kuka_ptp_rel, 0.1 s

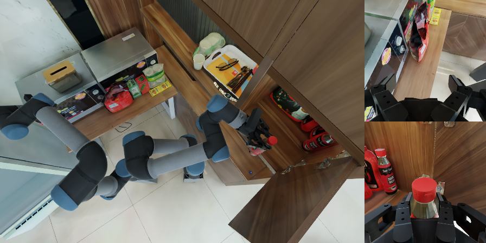R joints -257 -134 113 -131 -131 18, 36 -499 619, -49 -80 -35, -86 52 0, 35. L joints -130 -93 88 -82 -128 95, 307 562 428, 45 -43 -79, -70 -72 -1, 85. Camera -135 -132 1312, 37 -1 -93, -3 -100 0

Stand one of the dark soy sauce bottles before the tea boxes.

R: PTP_REL {A1 8.47, A2 -1.14, A3 1.29, A4 4.00, A5 -4.40, A6 5.28}
R: GRIP(0.0)
